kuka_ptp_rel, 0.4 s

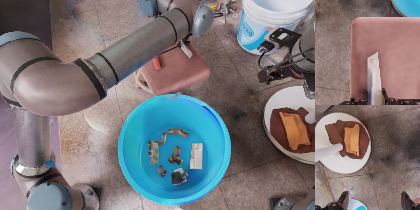R joints -38 -59 -115 -90 72 43, 353 -286 349, 31 -12 -94, -12 98 -16, 87. L joints 48 -56 65 -98 -90 -71, 624 0 212, -1 0 -100, -49 87 1, 25. Camera -2 -11 874, 45 13 -88, 6 -99 -11

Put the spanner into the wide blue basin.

L: PTP_REL {A1 -5.36, A2 -11.81, A3 14.69, A4 -2.72, A5 -0.13, A6 -6.85}
L: GRIP(0.0)
